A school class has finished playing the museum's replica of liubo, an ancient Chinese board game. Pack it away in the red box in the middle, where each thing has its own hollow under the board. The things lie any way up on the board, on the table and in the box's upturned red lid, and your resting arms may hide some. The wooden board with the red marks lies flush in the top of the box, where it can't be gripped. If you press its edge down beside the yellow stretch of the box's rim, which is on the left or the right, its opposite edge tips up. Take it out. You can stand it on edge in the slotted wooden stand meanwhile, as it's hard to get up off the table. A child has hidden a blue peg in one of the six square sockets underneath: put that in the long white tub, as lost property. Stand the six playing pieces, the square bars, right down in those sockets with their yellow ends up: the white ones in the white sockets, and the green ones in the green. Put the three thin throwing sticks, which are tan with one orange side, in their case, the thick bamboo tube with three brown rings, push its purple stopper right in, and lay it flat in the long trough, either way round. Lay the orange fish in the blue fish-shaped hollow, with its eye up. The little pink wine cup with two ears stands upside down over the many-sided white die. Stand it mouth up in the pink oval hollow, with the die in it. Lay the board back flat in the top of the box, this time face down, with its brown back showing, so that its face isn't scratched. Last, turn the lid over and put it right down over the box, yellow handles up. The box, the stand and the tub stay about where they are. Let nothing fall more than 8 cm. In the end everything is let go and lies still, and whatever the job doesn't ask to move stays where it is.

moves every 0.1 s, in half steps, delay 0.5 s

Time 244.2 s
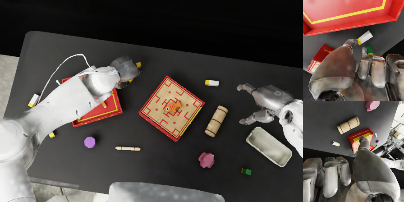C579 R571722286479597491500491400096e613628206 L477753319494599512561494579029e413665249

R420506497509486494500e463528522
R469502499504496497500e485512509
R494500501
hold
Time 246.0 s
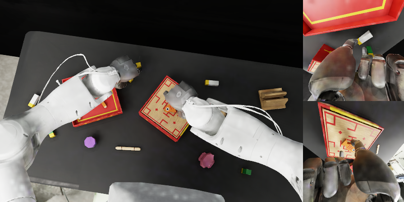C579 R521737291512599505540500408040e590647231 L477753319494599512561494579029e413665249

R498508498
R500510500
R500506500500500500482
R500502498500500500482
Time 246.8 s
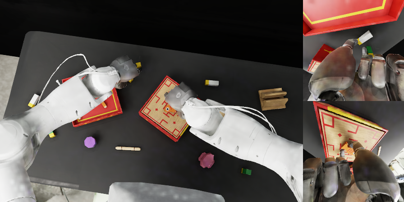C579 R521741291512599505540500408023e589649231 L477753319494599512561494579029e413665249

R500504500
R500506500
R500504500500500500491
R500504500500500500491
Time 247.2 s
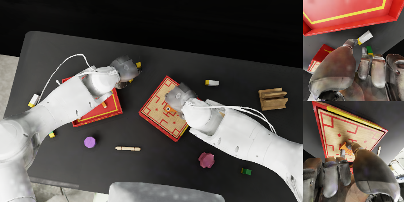C579 R521741291512599505540500408011e589649231 L477753319494599512561494579029e413665249

R500502500500500500492
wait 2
R500492498
R500480498
R500476502
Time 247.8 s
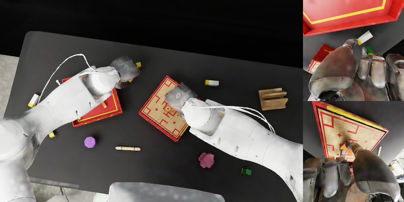C579 R521742291512599506540500408011e589649231 L477753319494599512561494579029e413665249

R502488502
hold
hold
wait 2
R500488500
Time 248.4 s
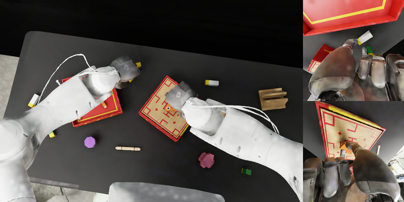C579 R521738291512599506540500408011e590648231 L477753319494599512561494579029e413665249

R500476500
R500478500
R500490500
hold
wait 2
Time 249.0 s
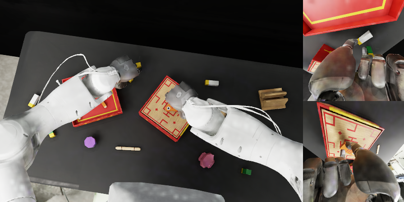C579 R521737290512599505540500408011e590647230 L477753319494599512561494579029e413665249

R502500500e500498500
R506500497496502501492e502494500
R512498490494506503492e508490497
R520498484493510505492e513484494
R525498482491514506492e517480493
R529496479487516508492e519476491
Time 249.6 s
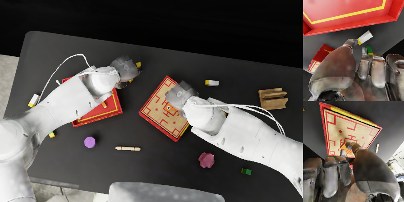C579 R521735290512599505540500408011e591645230 L477753319494599512561494579029e413665249

R534496476486520511492e522472486
R540494471486524511492e526468483
R545492468484528511492e529466479
R549490467482534513492e530464477
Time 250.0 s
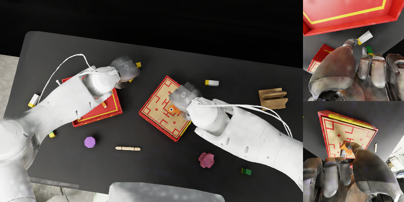C579 R524734288510600500534496406011e593643229 L477753319494599512561494579029e413665249

R551488465482538513492e530462473
R551486463482542513492e531462468
R552486461480546516492e530464464
R552484459480550516492e530464460
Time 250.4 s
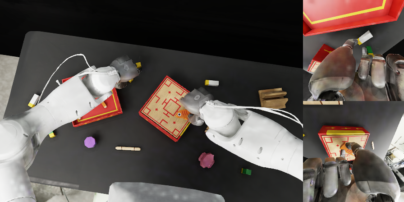C579 R532734281501599487519487403011e598637226 L477753319494599512561494579029e413665249

R550484457480554516492e529466458
R547484455478556516492e529468457
R543484454478558516492e526470453
R539484453478560516492e526474451
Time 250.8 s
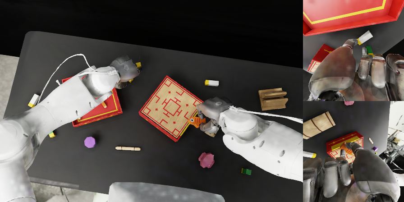C579 R542732273485596475492473404011e604629220 L477753319494599512561494579029e413665249

R534486450476560516492e524478449
R528488449477560518492e522482450
R522488450475558518492e520484450
R516488449474558517492e518488450
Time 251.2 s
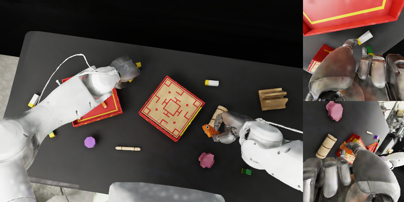C579 R553728261459586471456453424011e611622210 L477753319494599512561494579029e413665249

R507490448474554517492e516492453
R500490449474552517492e515496455
R494490452474548517492e513500457
R488490455474544517492e511502460
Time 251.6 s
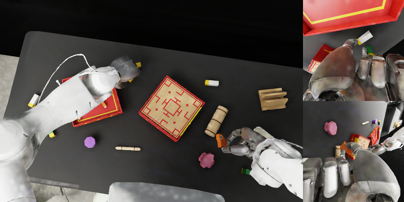C579 R558726251439576478438436455011e615618201 L477753319494599512561494579029e413665249

R485490458476540516492e508504464
R483492460478534514492e507504468
R482492467480528514492e505504473
R483492472484524511492e504504477
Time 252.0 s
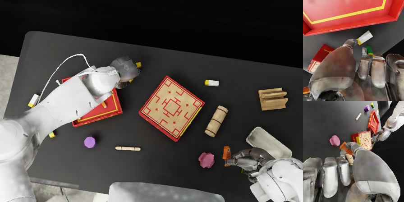C579 R559723238422562493437422500011e618617190 L477753319494599512561494579029e413665249

R486492478487518508492e503504481
R489494484489514508492e502504487
R494498491494508503492e501502494
Re502502498
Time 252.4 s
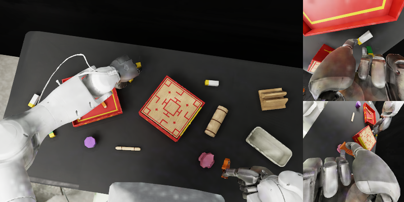C579 R555722230416554503449418526011e620617184 L477753319494599512561494579029e413665249

hold
hold
hold
hold
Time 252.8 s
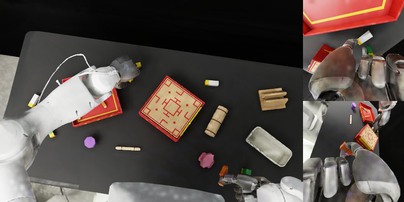C579 R552720226413549509458418539011e621618181 L477753319494599512561494579029e413665249

R506504499498502498492e499498506
R522518496491506493492e497494519
R545536492482512487492e492488536
R567552487472518478492e487484553
R584560484467522471492e481484568
R594562482466524467492e473486580
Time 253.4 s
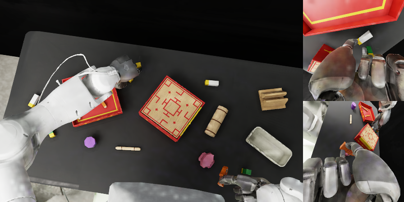C579 R552720226414550510458419540011e621618181 L477753319494599512561494579029e413665249

R603560485465526463492e465492591
R604556488465526459492e456500597
R597552496468526457492e446512600
R582546506472524456492e440522599
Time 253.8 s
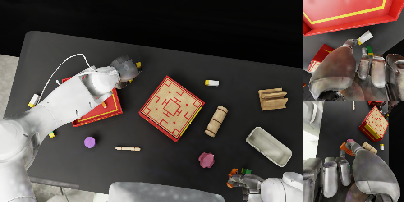C579 R564729224422561510454432557011e618615189 L477753319494599512561494579029e413665249

R567542515477520457492e435532592
R546538521481518463492e429540583
R524536524486514468492e429544573
R509534527489512471492e431546560
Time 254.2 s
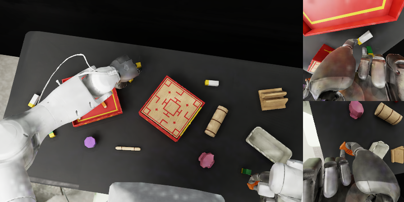C579 R586741221444583506454463581011e610615208 L477753319494599512561494579029e413665249

R494532525492510477492e437544547
R485528521495508485492e445538536
R484522515496506489492e459528523
R490512510499502492492e476518512
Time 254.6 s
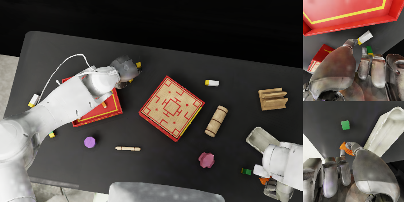C579 R599750225471596498461490592011e597621226 L477753319494599512561494579029e413665249

R494504503e491506506
hold
hold
hold
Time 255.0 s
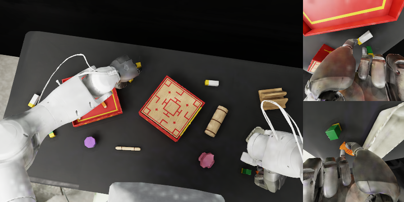C579 R598756230486599495468500595011e585629236 L477753319494599512561494579029e413665249

hold
R500510500496500503492
R500518500495500505492
R500516500
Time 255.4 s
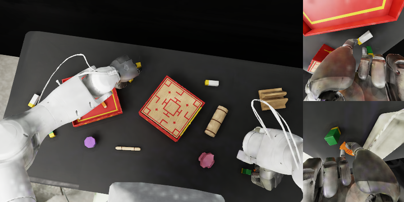C579 R597757231488599495468501595011e582631237 L477753319494599512561494579029e413665249

R500510500e460512517
R500504500500500500517e462506517
R499502504500498500517
R500500500500500500513
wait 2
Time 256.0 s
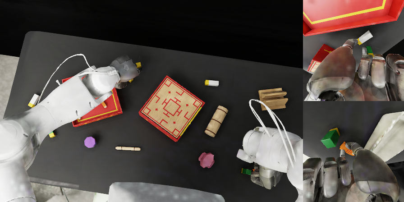C579 R597760230486599493469503595011e581634238 L477753319494599512561494579029e413665249

hold
hold
hold
hold
